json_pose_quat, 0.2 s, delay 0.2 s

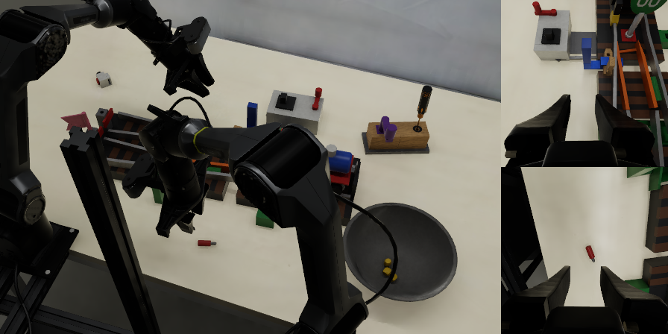R 122 12 102, 2 -8 -100, 100 -1 2, 35. L 412 126 132, 13 -63 -76, -98 -19 -1, 30. Camera -360 -317 960, 57 25 -78, 40 -92 0
{"right": {"position": [0.122, 0.012, 0.102], "rotation": [0.037, 0.709, 0.703, -0.023], "gripper": 0.035}, "left": {"position": [0.412, 0.126, 0.132], "rotation": [0.216, 0.723, -0.600, 0.266], "gripper": 0.030}}

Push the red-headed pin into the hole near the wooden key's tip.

{"right": {"position": [0.125, 0.009, 0.071], "rotation": [0.098, 0.586, 0.803, -0.044], "gripper": 0.033}}
